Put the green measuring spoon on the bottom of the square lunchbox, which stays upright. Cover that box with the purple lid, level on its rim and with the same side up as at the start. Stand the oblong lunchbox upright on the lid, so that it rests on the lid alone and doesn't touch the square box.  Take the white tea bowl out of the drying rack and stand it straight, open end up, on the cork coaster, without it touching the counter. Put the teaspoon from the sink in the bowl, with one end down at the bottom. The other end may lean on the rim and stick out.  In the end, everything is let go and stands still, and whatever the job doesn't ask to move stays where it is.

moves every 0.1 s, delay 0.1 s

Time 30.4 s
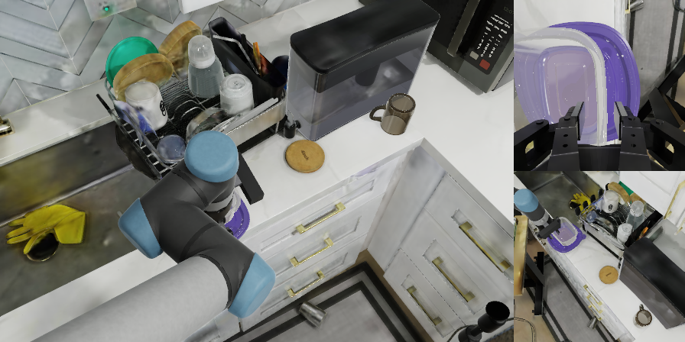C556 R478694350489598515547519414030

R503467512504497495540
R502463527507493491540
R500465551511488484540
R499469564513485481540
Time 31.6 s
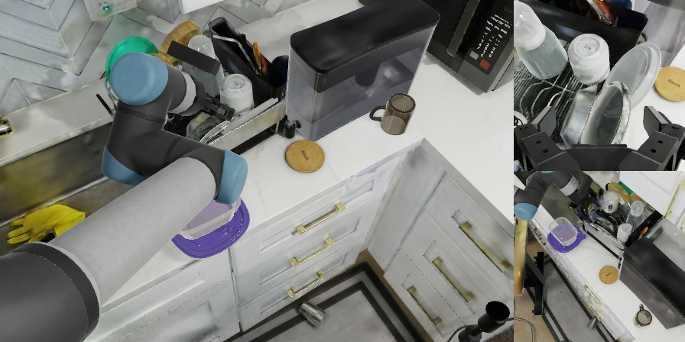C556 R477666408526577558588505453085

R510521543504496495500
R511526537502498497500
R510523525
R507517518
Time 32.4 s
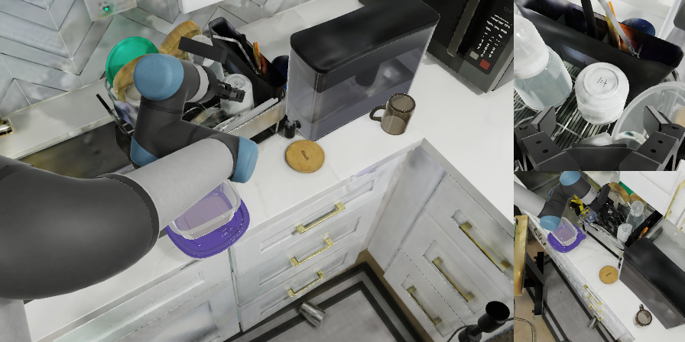C556 R482676426529573563591500458085

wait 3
R503505507501502500500
R506512513501505500500
R509521520500507500500
R510524521500507500500
R510523520500505500500
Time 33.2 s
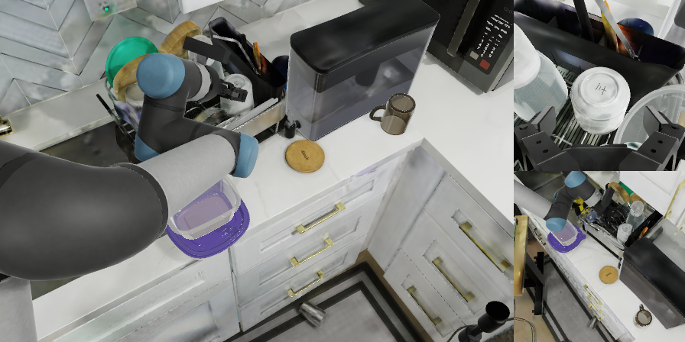C556 R484681431533572561588500453085

R509520517500503500500
R508519515
R508519516
R507517514
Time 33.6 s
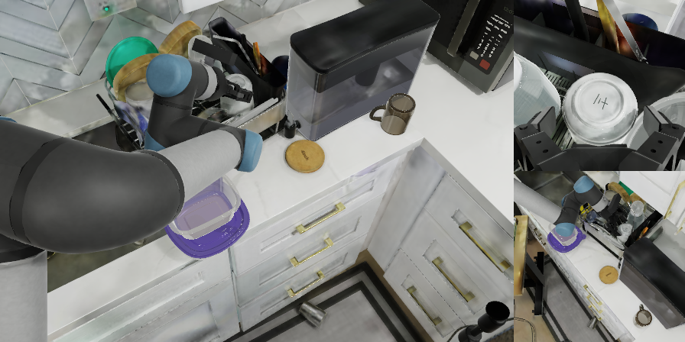C556 R488689438535572560586500450085

R507515512
R504509506
R502505502
R501501500500500500460
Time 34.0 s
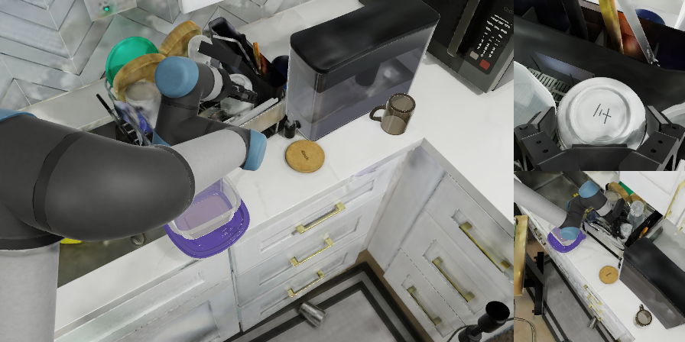C556 R490692441535572560586500449085

R501501500500500500460
R500502500500500501460
R500503499500500501460
R500502499500500500460
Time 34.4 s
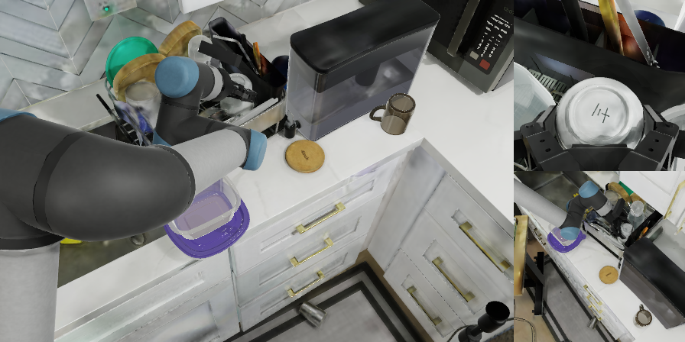C556 R490692441535572560586501450078

R500502499499500500460
R500503499
R499502499
R499502499
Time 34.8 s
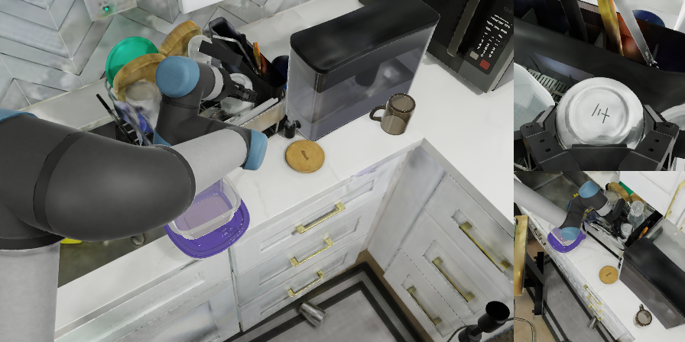C556 R490692441535572560586500450078

R499502499
R499502499
R499502499
R499502499
R499502499
R499502499
R497492498502500499490
R495481498504500498490
R494468495506500497490
R494461494506501496490
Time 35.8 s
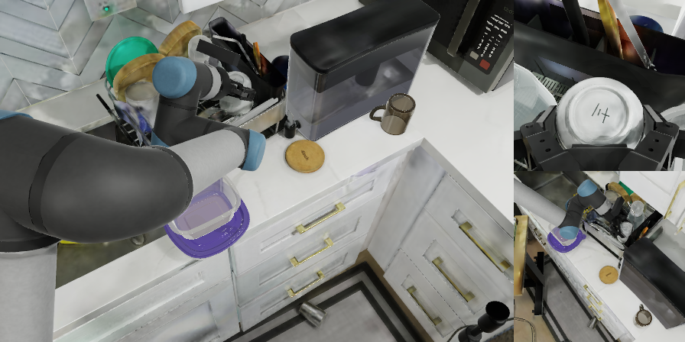C556 R489687441536569563586501450078

R498453485504501498490
R501449478501500499490
R506446470498500502490
R508447469497500502490
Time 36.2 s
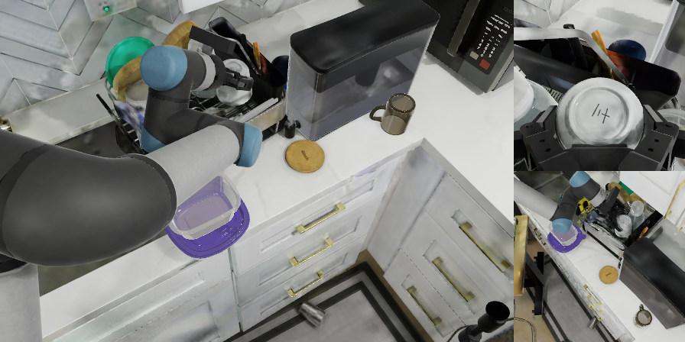C556 R489674435537568564586501449078

R519453463497504508490
R528460459498508512490
R542474453499515520490
R549483451499519524490
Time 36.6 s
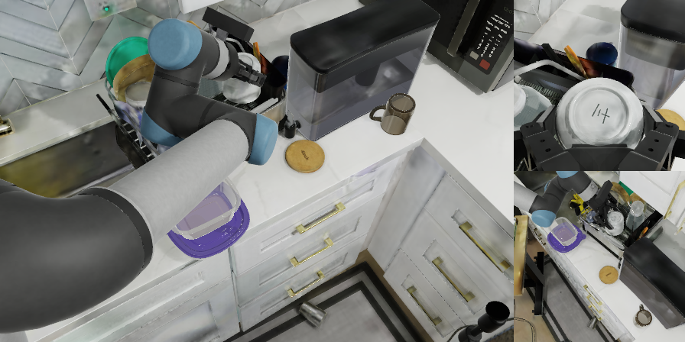C556 R497659422533575558582508443078

R550499453500526534490
R544508457500531540490
R533522467501535545490
R524528475501536545490
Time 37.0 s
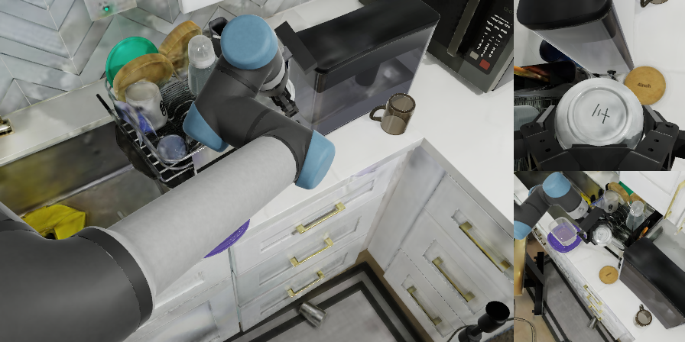C556 R513661405514586549548537420078

R518533481501536545490
R518533481500536546490
R519534482500536546490
R519535482500537546490
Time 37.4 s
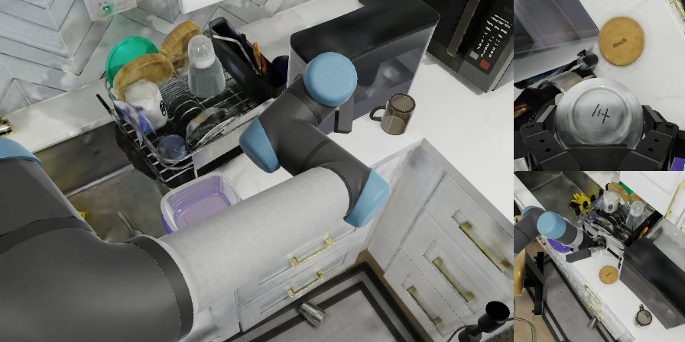C556 R521675396481585550473544414078

R518542493500535544490
R517548503500533542490
R514551518500526534490
R511548524500522527490
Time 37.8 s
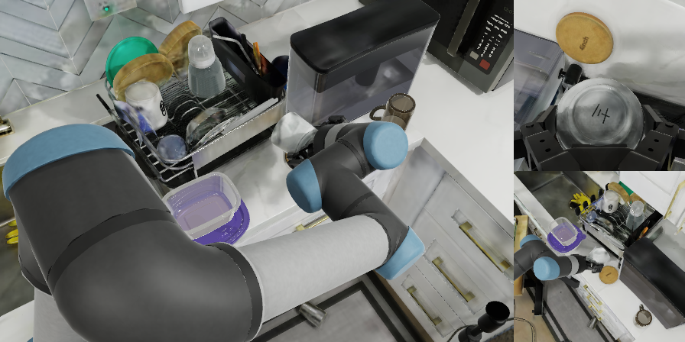C556 R528692396463569562424516437078

R507539524500514518490
R505532519500510513490
R503524511500505506490
R501522507500503503490
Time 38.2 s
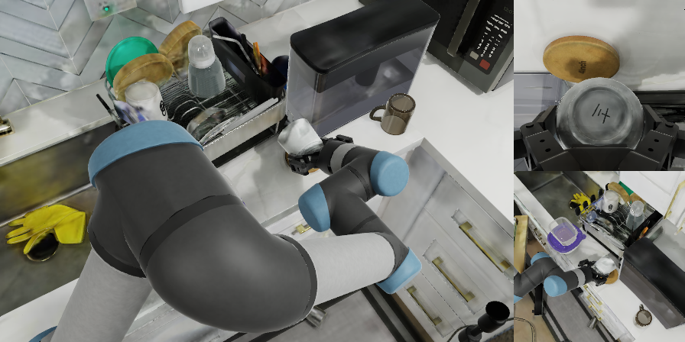C556 R530705403460562567414500449078

R500518503
R499517502
R500509501
R499503501
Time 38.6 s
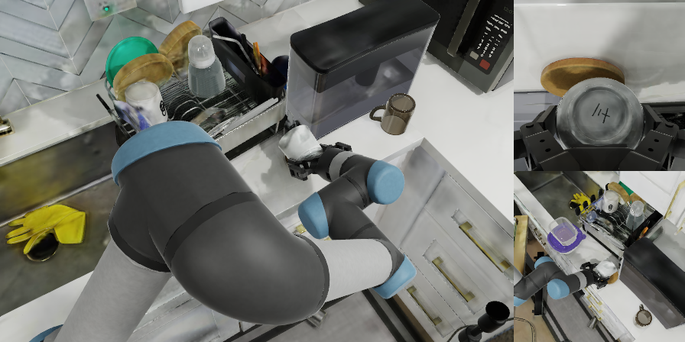C556 R530711404460562568414500450078

R499499501501500500514
R499499501501500500507
R500500501501500500507
hold
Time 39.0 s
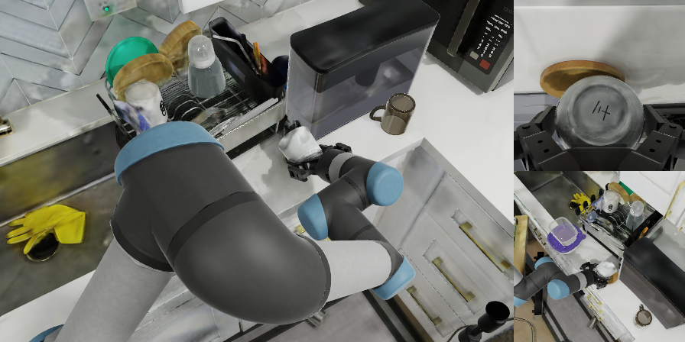C556 R530711404460561568414500450083

hold
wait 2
R500500500493500496500
R500501500487500492500
R500501501474500485500
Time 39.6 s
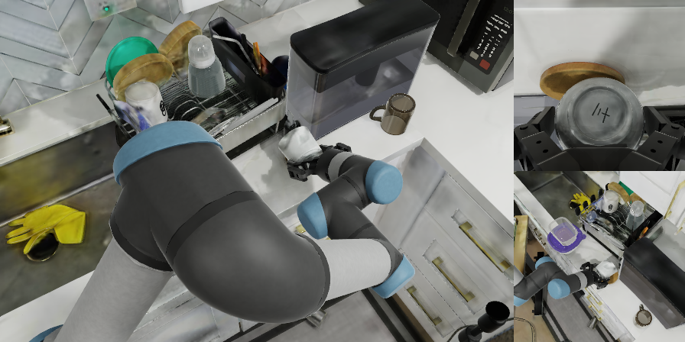C556 R530712404463568563414500450085

R500500501466500480500
R500497501459500475500
R501496500458500474500
R501495501463499477500
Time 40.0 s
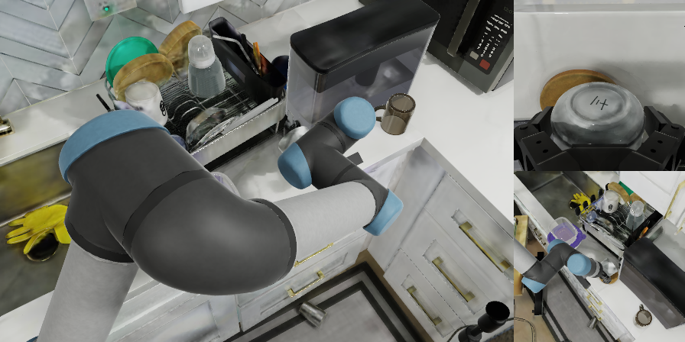C556 R530713404482594529413499450085

R501497501468500481500
R500498501478500487500
R500499501485500491500
R500499500493500496500
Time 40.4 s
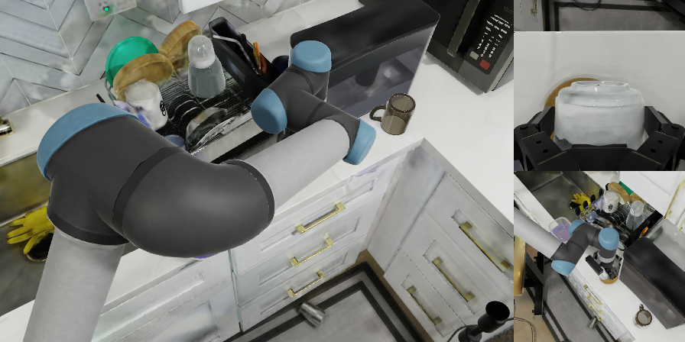C556 R530712404505599491414500450085

R500500500497500498500
R500500500500500500460
R500500501500499500460
R500500500500500500460
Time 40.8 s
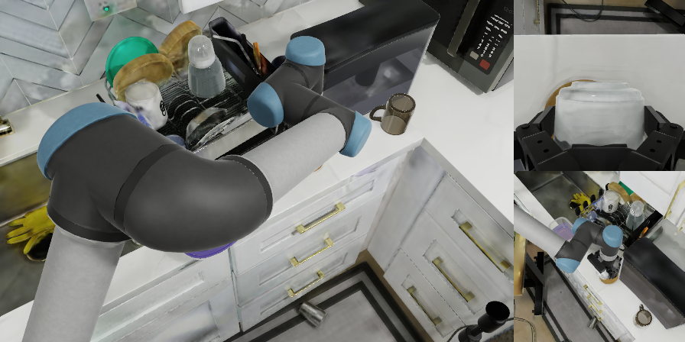C556 R530712404507599489414500450080

R500500500500500500460
R500500500500500500460
R500500500500500500460
R500493500505500502490
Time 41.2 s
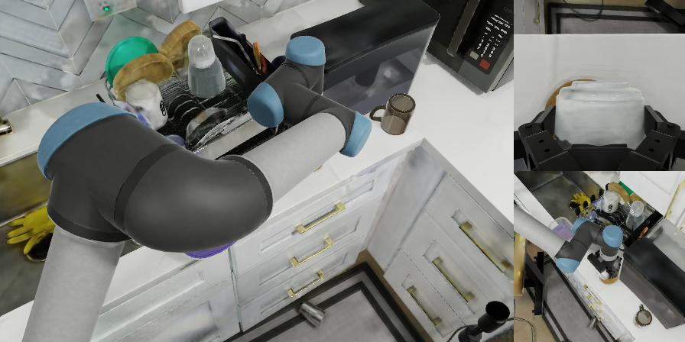C556 R530712404507599489414500450080

R500487501510501504490
R500483502523503510490
R500484504532505514490
R501488504542506518490
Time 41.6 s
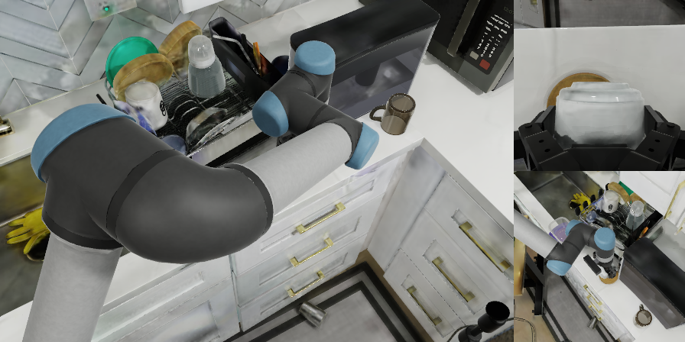C556 R530709405498600506412502452080

R502491506544506519490
R502493505546506519490
R502493505546506519490
R502494504544506519490
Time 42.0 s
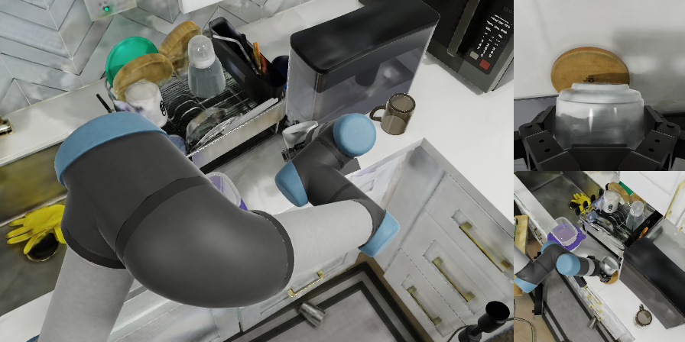C556 R530707407477573565407504462079

R502496503542505519490
R502499503533504515490
R501502502526504512490
R502507506515503507490
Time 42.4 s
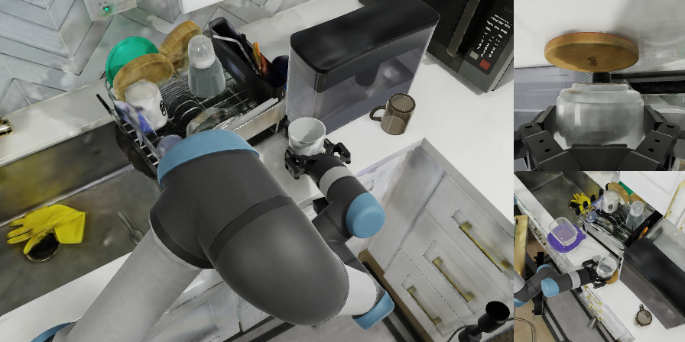C556 R530706409471531591405501469079

R502512508508501504490
R503513509
R502511508
R501506505
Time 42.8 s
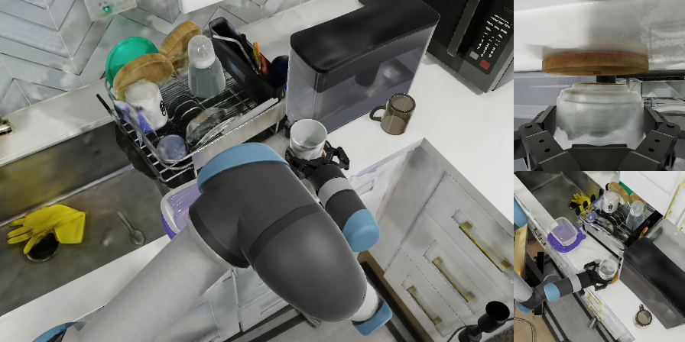C556 R531710411471524593405499470079

R500502503
R500500501500500500514
R500500501500500500506
R500500501500500499506
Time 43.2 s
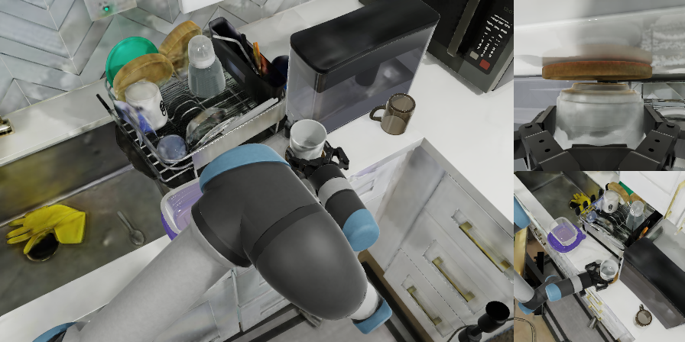C556 R531711412471523593405499470081

hold
hold
hold
hold
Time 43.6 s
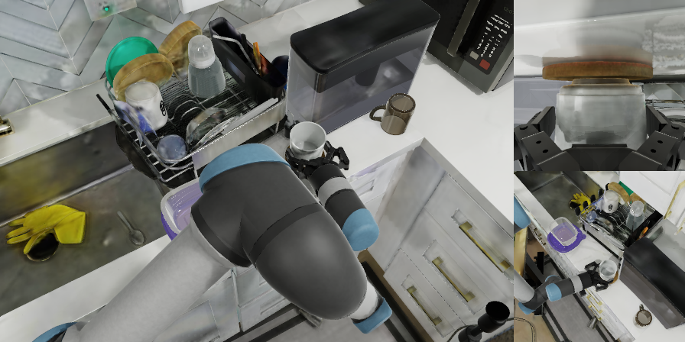C556 R531711412471524593405500470085

R503495490
R507490480
R511483466
R512479459
R500472457497500498500
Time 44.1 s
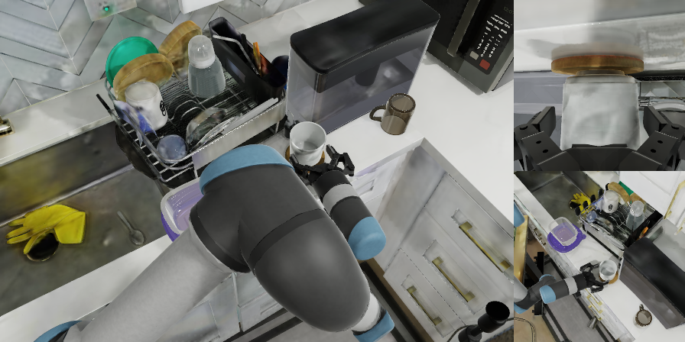C556 R534707402471524593405499470085

R488467460495499496500
R462462473490498492500
R446460482487497490500
R432460490484496489500
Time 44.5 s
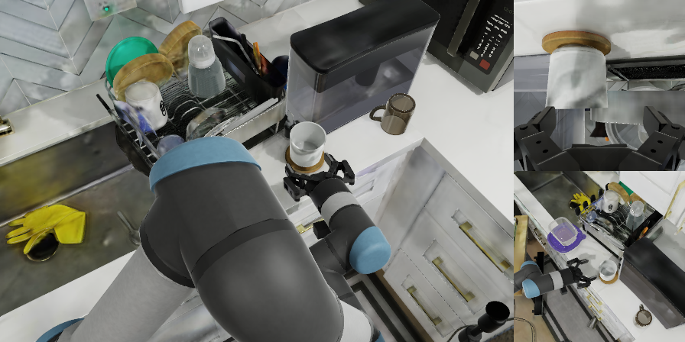C556 R523695391471536589405503468085

R431460491484496489500
R429466491483496489500
R428471491483496489500
R425480490482496488500
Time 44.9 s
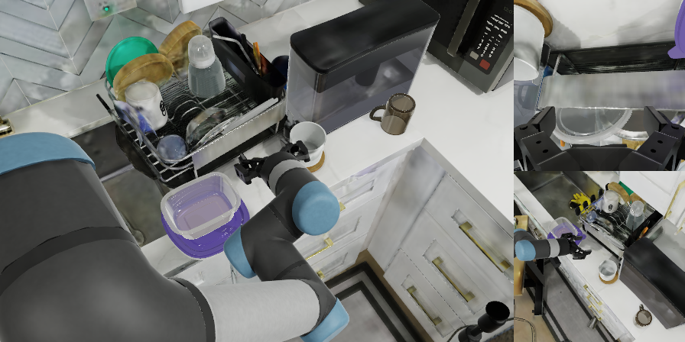C556 R501683388473556579408508462085

R423485490482496488500
R421493489482496488500
R422498489482496489500
R422501489482496488500
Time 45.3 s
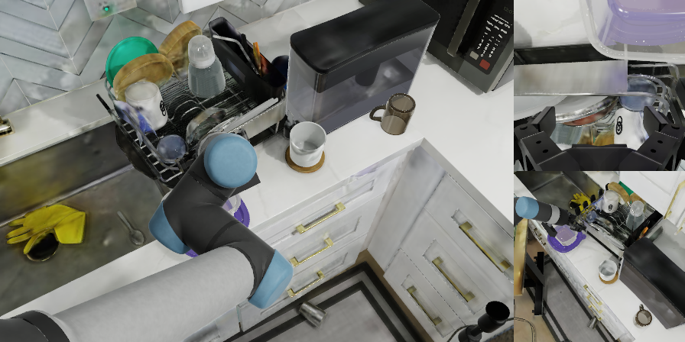C556 R473679385479576562411512455085

R422500489481496488500
R422499489481496488500
R422499489482496488500
R423499489482496488500
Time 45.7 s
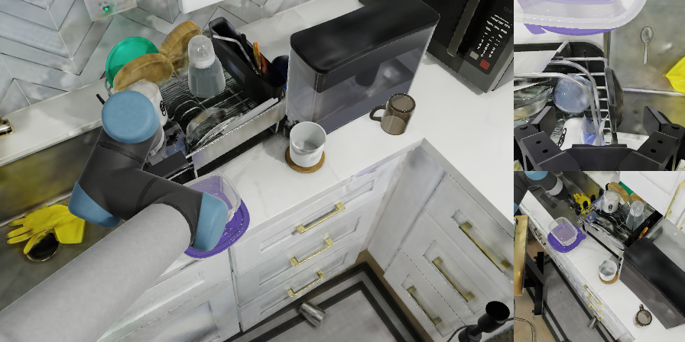C556 R440679380491592538416513447085

R423499490482496488500
R424504490481496488460
R424509490482496488460
R435530492484496490460
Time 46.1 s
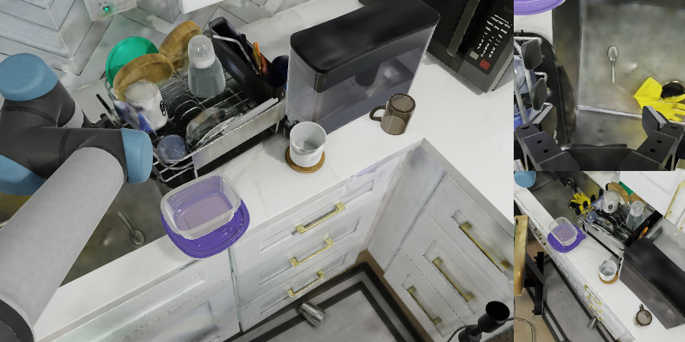C556 R412680377504599515422512439067

R445546494487497491463
R467566501491498492479
R482572508495499493489
R499578515498500494500
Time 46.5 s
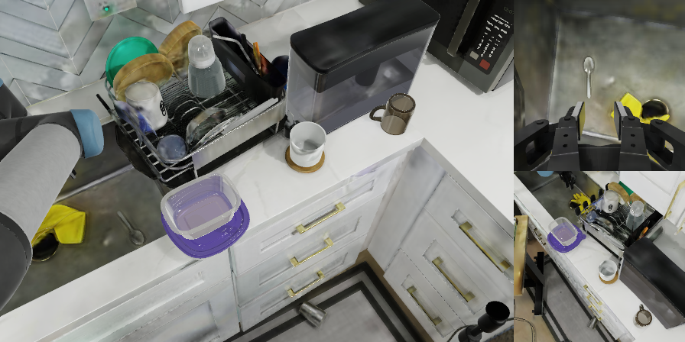C556 R397701377514599503425513435030

R505578517500500494500
R510578517500500493500
R509577516500500493500
R509577516500500494500
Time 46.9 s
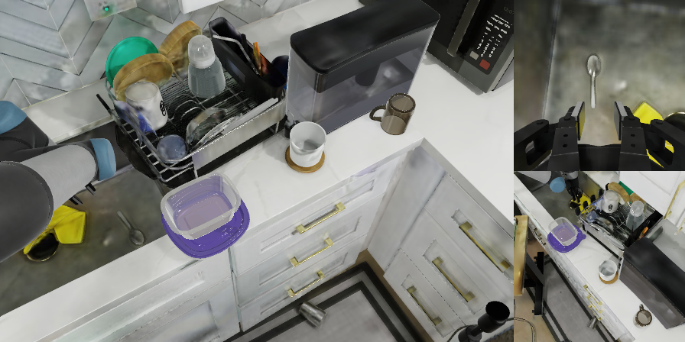C556 R399725383521598503426518435030

R508576517500500494500
R508566516500500495500
R507556514500500495500
R505538509500500497500
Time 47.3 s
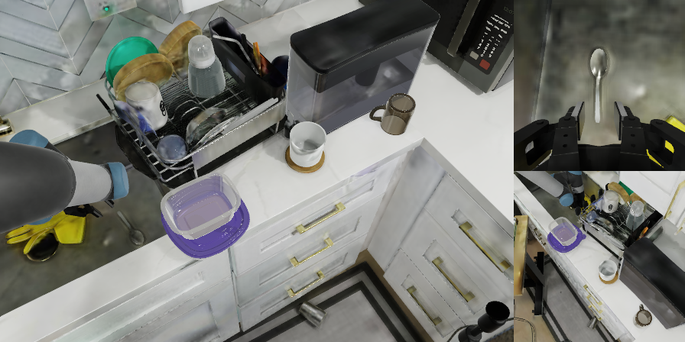C556 R402751389528596503427523435030

R504528506500500497500
R502512502
R501506501
hold
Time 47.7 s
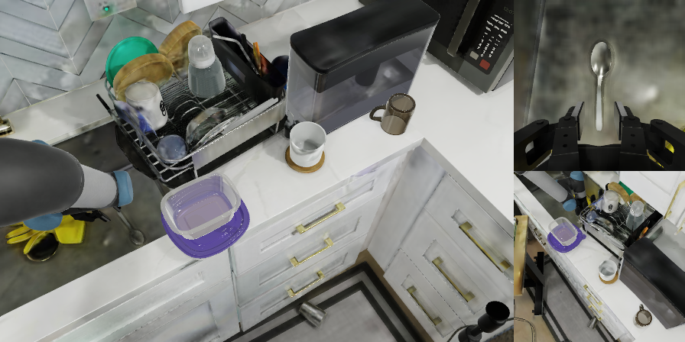C556 R403760391531595504428526435030

hold
R504510500501500501485
R508520501501500502485
R513533501502500503487
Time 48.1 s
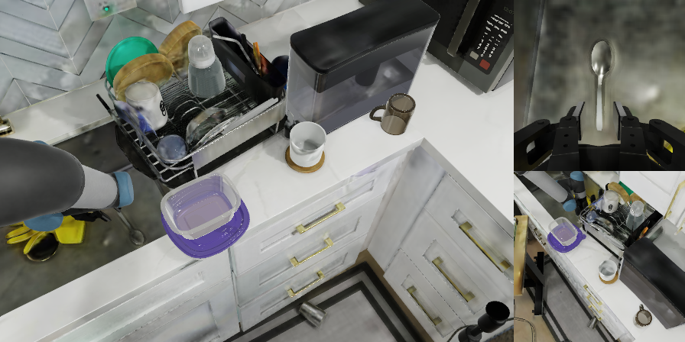C556 R403762391530595505428526436022

R515539500501500504500
R512534499501500503500
R509525499
R506516499
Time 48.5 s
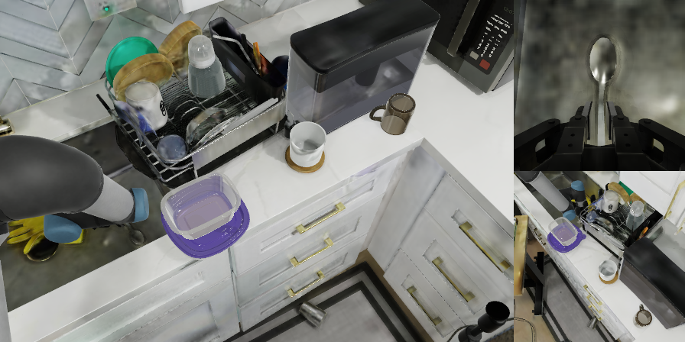C556 R408774392526596507427524436015

R505514500
R503508500
R502504500
R502501500
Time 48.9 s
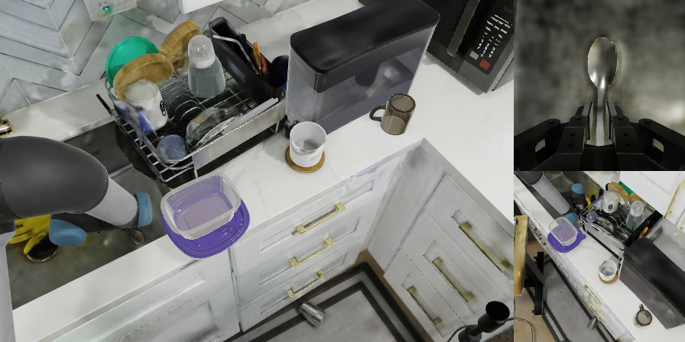C556 R408777392526596506427524436015

hold
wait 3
R500502499
R500503499
R500503499
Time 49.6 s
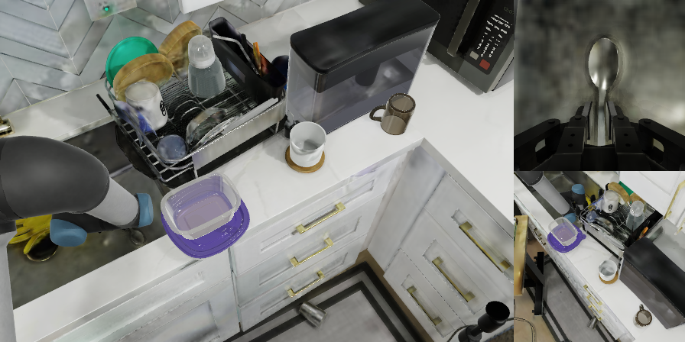C556 R409778392526596506427524436015

R500502500
hold
R500502500
R500502500500500500493
R500502500500500500493
R500502500500500500486
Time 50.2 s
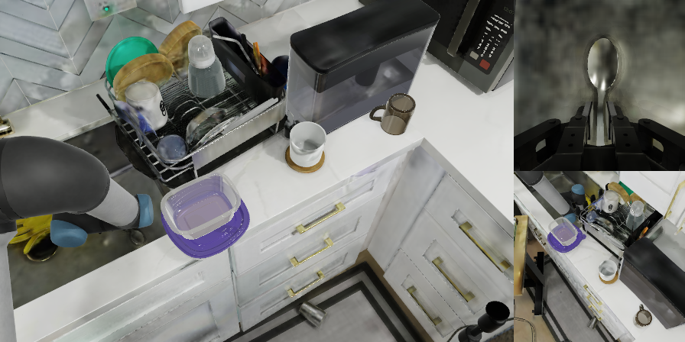C556 R409778392526596506427524436009

R500502501501500500492
R499501501500500500493
R499501498500500500493
R499502498
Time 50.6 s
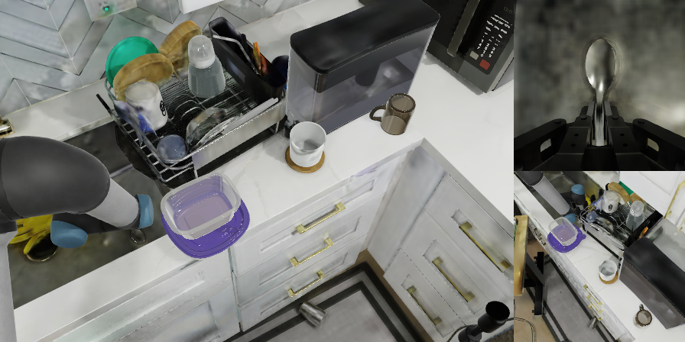C556 R409778392526596507427524436007

R499501498
R499502498
R499502498
R499501498
R499501498
R499501498
R500501498
R500501498
R499501498
R500501498
R500493498
R500485498
R500480499
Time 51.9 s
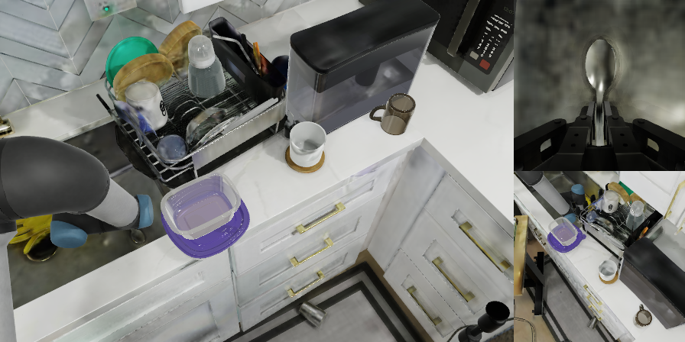C556 R409777392526596507427525436007

R499480500
R499487501
R499492501
R500496502
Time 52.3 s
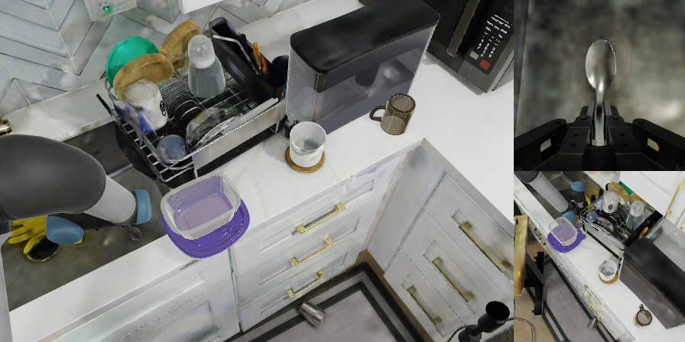C556 R409773391526596506427524436007

R500496502
R500496502
R500497502
R500498501
hold
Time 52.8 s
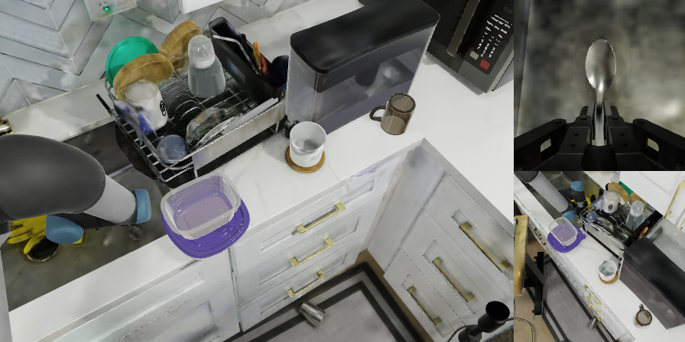C556 R409772392526596507427524436007

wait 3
R498487498500500501493
R496475496
R493452491499500503493
R491438488499500503493
R489424485499500504493
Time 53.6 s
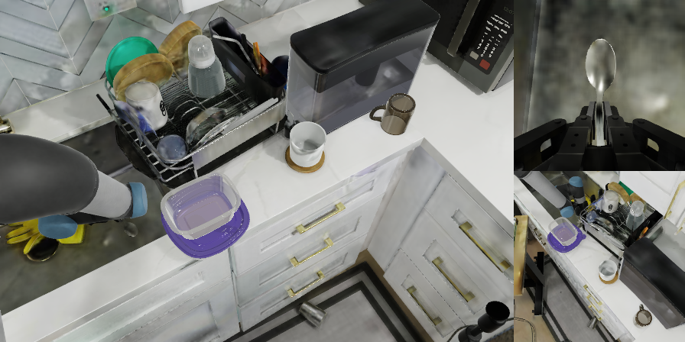C556 R407760390524597506427522436007

R488422484499500504493
R488421484499500504493
R487422484499500504493
R488422484499500504493
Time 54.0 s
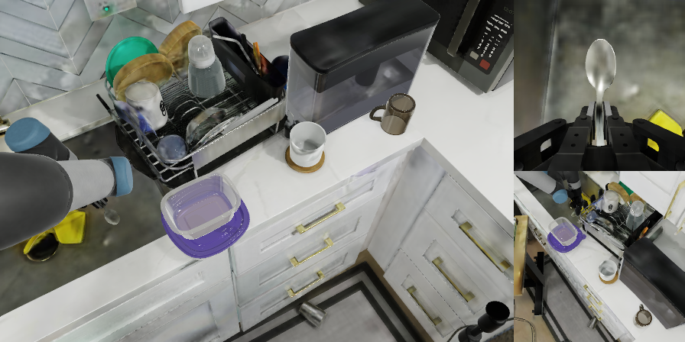C556 R403732384519598505426518436007

R487421483499500504493
R490421485499500504493
R492420486500500505493
R511425489503499507493
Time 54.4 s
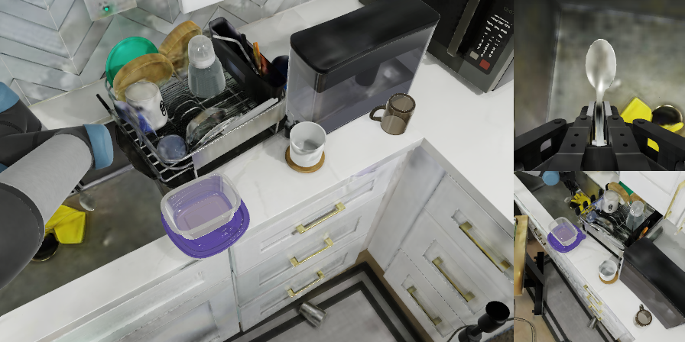C556 R399699378513599503425512435007

R528429492506498509493
R554447498509497511493
R567462501511497512493
R577476504512496513493
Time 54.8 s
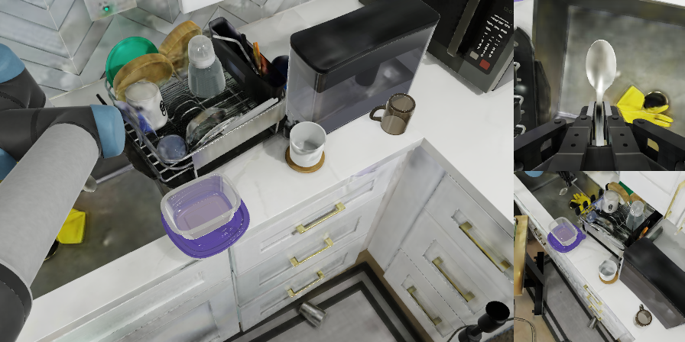C556 R411679376502599512425509434007

R577480505512496512493
R579482506512496512493
R579483506512497512493
R580484508512496513493
